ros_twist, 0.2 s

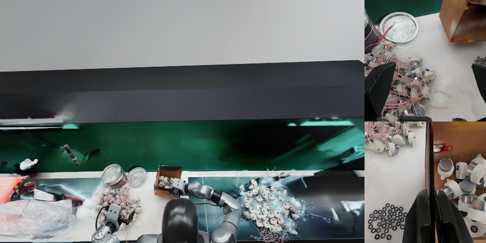R 262 76 119, 8 84 -54, 98 -17 -12, 4. L 153 287 196, 76 -27 -59, -31 -95 3, 82. Camera -42 -5 1072, 66 1 -75, 0 -100 -2

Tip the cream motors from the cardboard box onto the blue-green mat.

right_twist: {linear: {x: -0.036, y: -0.073, z: 0.057}, angular: {x: 0.49, y: 0.29, z: -0.32}}
right_gripper: {position: 0.000}
left_twist: {linear: {x: 0.000, y: 0.000, z: 0.000}, angular: {x: 0.00, y: 0.00, z: 0.00}}
left_gripper: {position: 0.082}
